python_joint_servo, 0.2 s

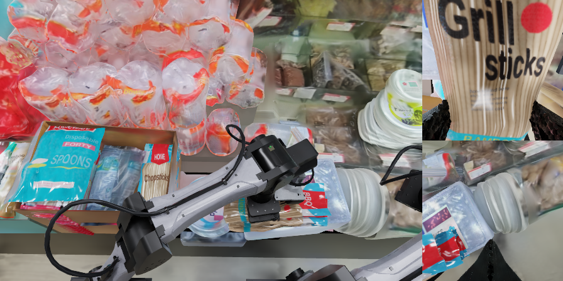R joints -59 79 92 -82 -21 -29, 198 -436 1013, 49 -10 -87, -41 -90 -12, 0. L joints -61 123 125 -89 2 20, 198 -137 902, 0 -4 -100, -99 -15 1, 71. Camera -8 -20 1587, 48 -1 -88, 1 -100 1
right.servo_j([-1.032, 1.372, 1.597, -1.424, -0.373, -0.513])
right.gripper.move(0.000)
left.servo_j([-1.068, 2.152, 2.182, -1.561, 0.030, 0.344])
left.gripper.move(0.071)

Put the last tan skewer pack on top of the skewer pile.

left.servo_j([-1.081, 2.201, 2.217, -1.560, 0.044, 0.393])
left.gripper.move(0.061)
